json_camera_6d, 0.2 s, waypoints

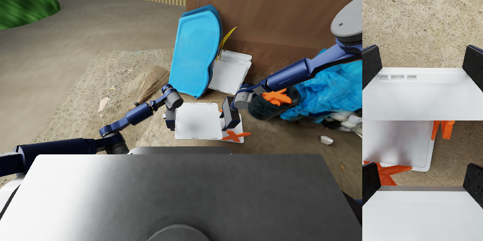R 269 18 757, 0 48 88, -2 88 -48, 86. L -52 18 764, 1 48 87, 2 -87 48, 86. Base. Camera 903, 0 -48 -88
{"right": {"position": [0.269, 0.018, 0.757], "rotation": [1.000, 0.016, -0.005, -0.016, 0.880, -0.475], "gripper": 0.086}, "left": {"position": [-0.052, 0.018, 0.764], "rotation": [-1.000, -0.008, 0.020, 0.017, -0.875, 0.484], "gripper": 0.086}, "base": [0.000, 0.000, 0.000]}

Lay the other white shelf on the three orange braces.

{"right": {"position": [0.294, 0.011, 0.762], "rotation": [1.000, 0.003, 0.002, -0.002, 0.881, -0.472], "gripper": 0.086}, "left": {"position": [-0.028, 0.015, 0.764], "rotation": [-1.000, 0.005, 0.013, 0.002, -0.877, 0.481], "gripper": 0.086}, "base": [0.000, 0.000, -0.001]}
